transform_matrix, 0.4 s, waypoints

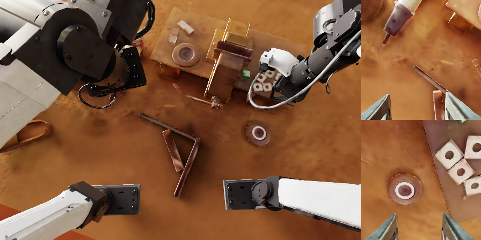R 281 -278 210, 5 4 -100, 77 -64 1, 41. L 281 128 306, 39 11 -92, 25 -97 -1, 49. Camera 82 11 650, 27 -2 -96, -4 -100 1
right matrix: 0.637 0.769 0.054 0.281 0.768 -0.639 0.045 -0.278 0.069 0.013 -0.998 0.210; gripper: 0.041
left matrix: 0.886 0.255 0.387 0.281 0.231 -0.967 0.107 0.128 0.402 -0.005 -0.916 0.306; gripper: 0.049

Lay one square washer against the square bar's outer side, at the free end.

right matrix: 0.425 0.905 -0.004 0.357 0.905 -0.425 -0.002 -0.393 -0.004 -0.003 -1.000 0.184
left matrix: 0.886 0.254 0.388 0.281 0.230 -0.967 0.107 0.127 0.402 -0.005 -0.916 0.306; gripper: 0.050
